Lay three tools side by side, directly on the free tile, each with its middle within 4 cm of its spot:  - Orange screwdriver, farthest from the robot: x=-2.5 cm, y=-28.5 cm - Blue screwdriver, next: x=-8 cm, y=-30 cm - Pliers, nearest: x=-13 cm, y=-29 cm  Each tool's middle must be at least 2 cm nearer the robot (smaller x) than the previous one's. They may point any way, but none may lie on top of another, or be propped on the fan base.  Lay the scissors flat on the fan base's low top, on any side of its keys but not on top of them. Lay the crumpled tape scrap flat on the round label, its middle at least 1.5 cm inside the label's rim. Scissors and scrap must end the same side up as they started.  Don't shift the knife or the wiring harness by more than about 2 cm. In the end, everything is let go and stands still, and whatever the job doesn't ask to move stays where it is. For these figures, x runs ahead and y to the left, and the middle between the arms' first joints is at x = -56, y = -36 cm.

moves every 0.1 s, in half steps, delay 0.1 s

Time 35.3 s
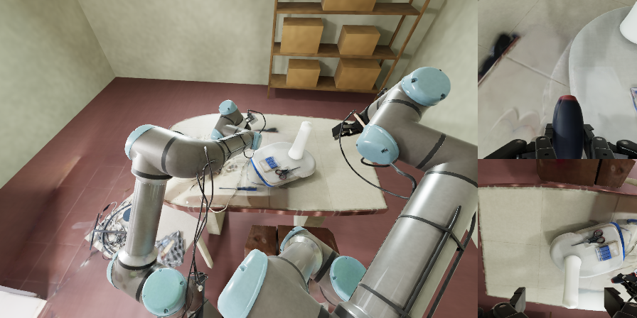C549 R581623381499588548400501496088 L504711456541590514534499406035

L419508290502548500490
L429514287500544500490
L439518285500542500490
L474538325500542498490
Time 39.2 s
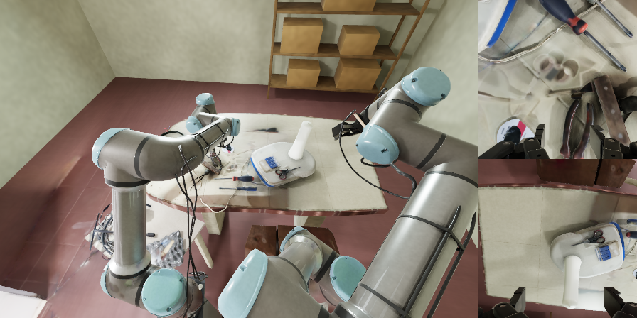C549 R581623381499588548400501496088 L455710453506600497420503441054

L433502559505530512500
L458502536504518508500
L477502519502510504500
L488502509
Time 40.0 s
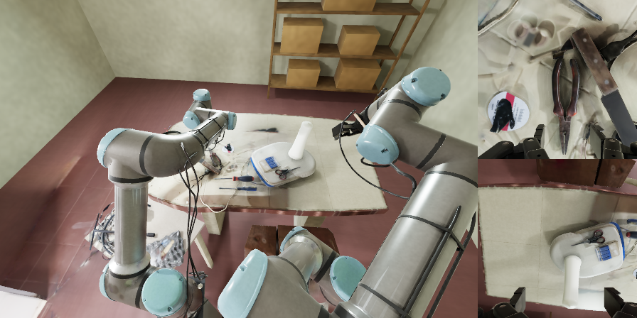C549 R581623381499588548400501496088 L447710460500600500412500452055

hold
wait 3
L504518494
L509538488
L511568482
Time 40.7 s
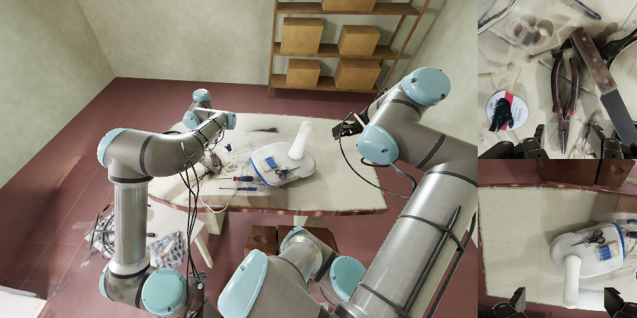C549 R581623381499588548400501496088 L447711460500600500412500452055

L515592477
L513598481
L511598484
L506584490
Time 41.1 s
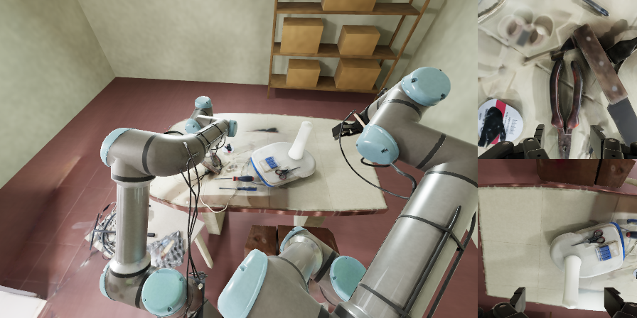C549 R581623381499588548400501496088 L448723458500600500412500452055

L504572494
L504550496
L502532498
L502518498
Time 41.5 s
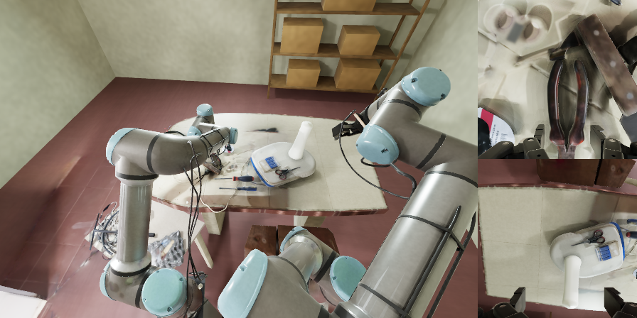C549 R581623381499588548400501496088 L448730457500600500412500452055

L502508500
L502504500
hold
hold
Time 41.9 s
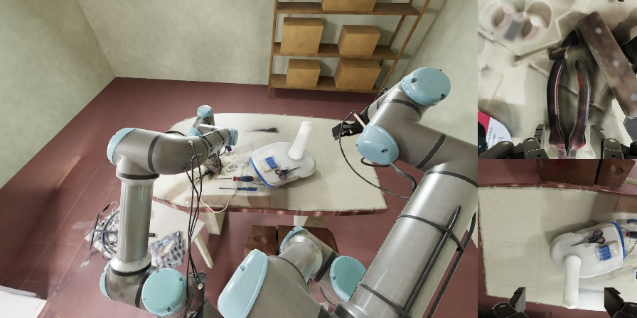C549 R581623381499588548400501496088 L448730457500600500412500452055

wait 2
L502500500500498500460
L500500500500498500460
L500500500500498500460
hold
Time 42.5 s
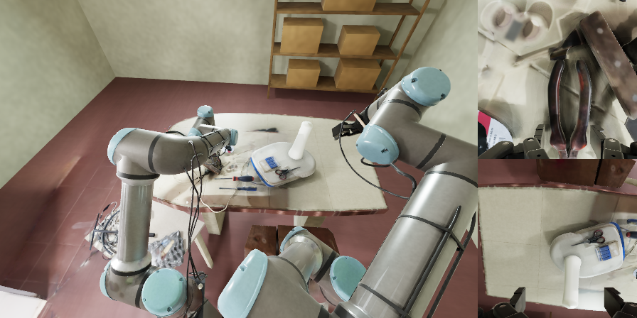C549 R581623381499588548400501496088 L449730457500600500413500452045

L500500500500500500460
L500500500500500500460
L500476506500500500460
L501454512500500500460
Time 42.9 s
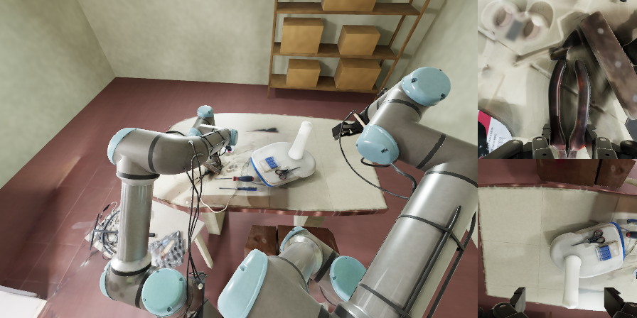C549 R581623381499588548400501496088 L449730457500600500413500451041

L512410505
L522370497
L552374452502482500490
L580388409502466500490
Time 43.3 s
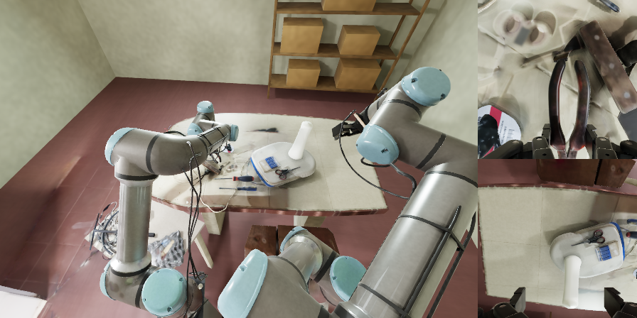C549 R581623381499588548400501496088 L450720457500600499413499451041

L602420366502444500490
L613448337500430500490
L614472319502418500490
L609488307502410500490
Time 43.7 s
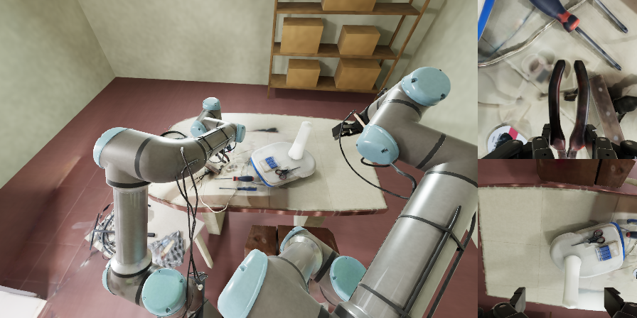C549 R581623381499588548400501496088 L465711438500600499430499428041

L599502298502406500490
L591510292502406500490
L579518289502408500490
L574524287500412500490
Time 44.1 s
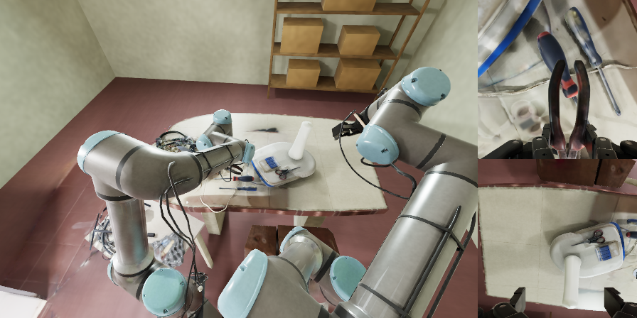C549 R581623381499588548400501496088 L476713413499600500463499407041

L563542301500424500490
L556558314500434500490
L540576362502454500490
L526588405502470498490
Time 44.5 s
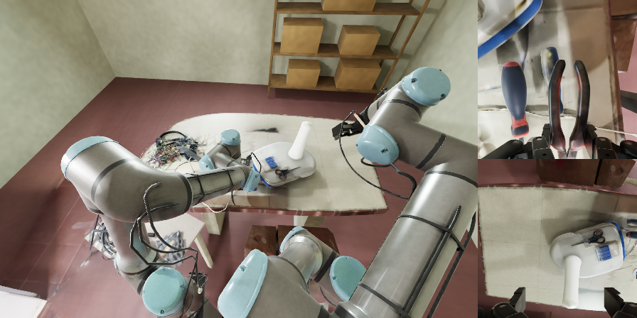C549 R581623381499588548400501496088 L483718393499600499489499401041

L514582445502484498490
L507574472502492500490
L503554486
L500534494
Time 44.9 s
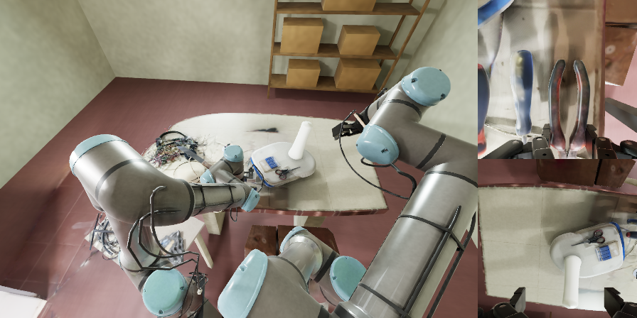C549 R581623381499588548400501496088 L485728386500600500496500400041

L500518498
L500508500
hold
hold
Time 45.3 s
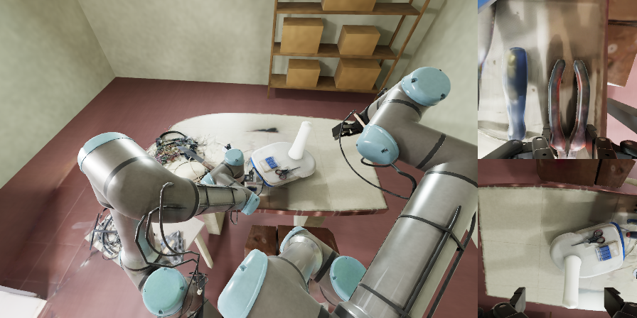C549 R581623381499588548400501496088 L485730386499600500496500400041

hold
hold
hold
L500498500500500498514
L500498500500500498514
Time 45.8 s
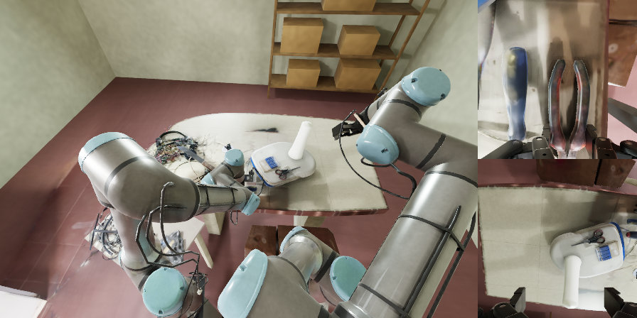C549 R581623381499588548400501496088 L485730386499600500496500400041

L500498500500500498514
L500498500500500500514
L500476500500500500514
L500454500
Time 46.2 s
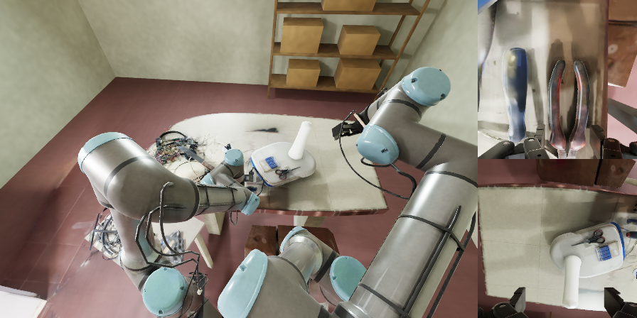C549 R581623381499588548400501496088 L485729386500600500496500400054

L496408492
L495370488
L488340465500500500513
L481320443500500500513
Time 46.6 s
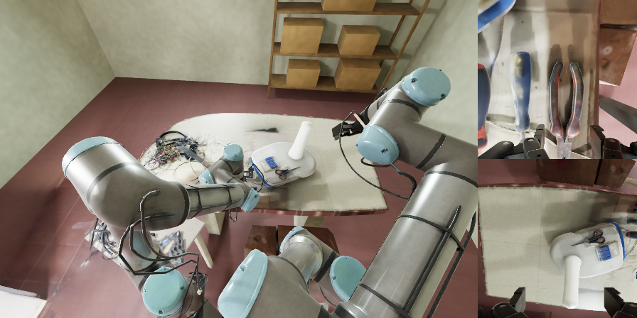C549 R581623381499588548400501496088 L484718385500600500496500400054

L472326421500500500528
L466336404500500500528
L468368408500500500526
L472398419500500500520
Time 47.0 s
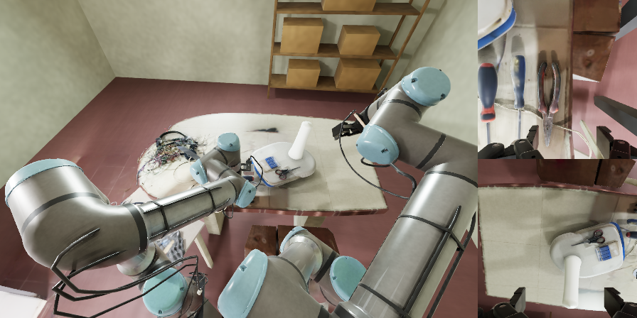C549 R581623381499588548400501496088 L481697376500600500496500400075

L479434443498500500512
L486462463498500500505
L493482480
L496492490
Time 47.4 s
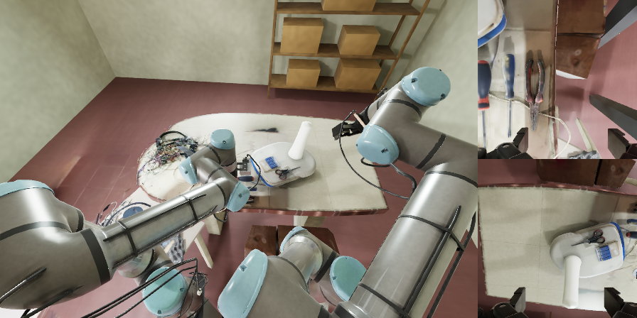C549 R581623381499588548400501496088 L479689369501600500496500400088

L498498494
hold
hold
hold
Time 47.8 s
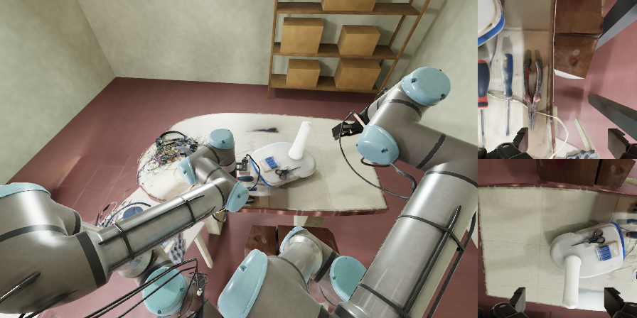C549 R581623381499588548400501496088 L478689368500600500496500400088

hold
hold
hold
hold
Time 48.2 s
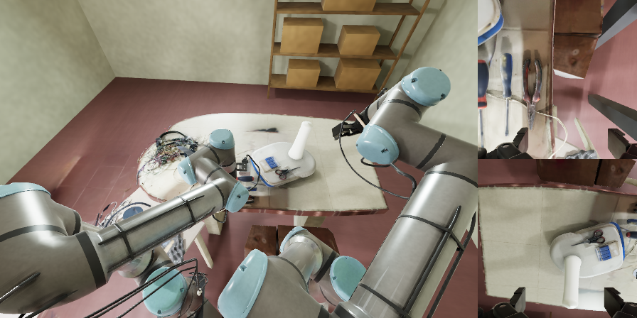C549 R581623381499588548400501496088 L478689368500600500496500400088

hold
hold
hold
hold
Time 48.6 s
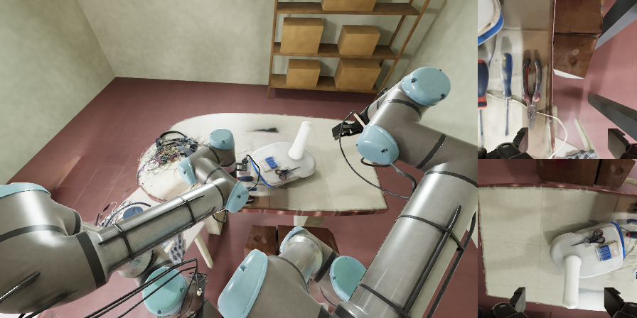C549 R581623381499588548400501496088 L478689368500600500496500400088

hold
hold
hold
hold
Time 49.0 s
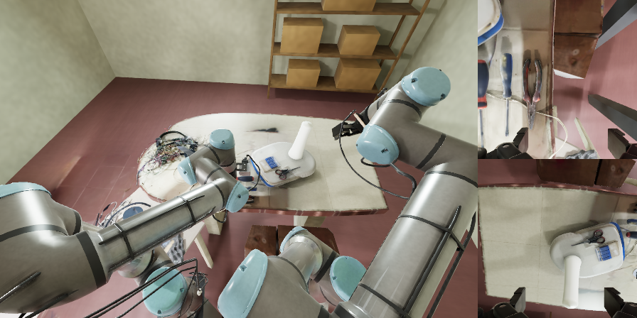C549 R581623381499588548400501496088 L478689368500600500496500400088

done
